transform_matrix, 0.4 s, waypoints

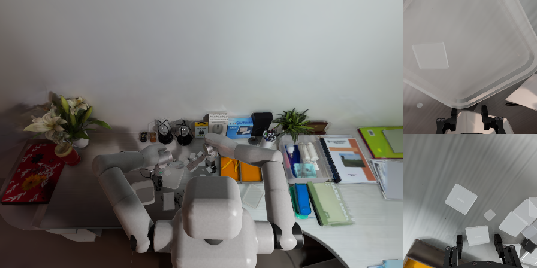R 458 -15 21, 0 1 -100, 87 50 0, 51. L 345 303 24, -18 27 -95, -84 -55 0, 39. Camera -140 40 1234, 57 0 -82, -1 -100 0
right matrix: -0.502 0.865 0.001 0.458 0.865 0.501 0.007 -0.015 0.006 0.004 -1.000 0.021; gripper: 0.051
left matrix: 0.516 -0.838 -0.176 0.345 -0.794 -0.546 0.268 0.303 -0.321 0.001 -0.947 0.024; gripper: 0.039

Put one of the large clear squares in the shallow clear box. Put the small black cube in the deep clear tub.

right matrix: -0.503 0.864 -0.001 0.457 0.864 0.503 0.006 -0.015 0.006 0.002 -1.000 0.013; gripper: 0.052
left matrix: 0.518 -0.836 -0.178 0.344 -0.792 -0.548 0.269 0.301 -0.322 0.002 -0.947 0.016; gripper: 0.038
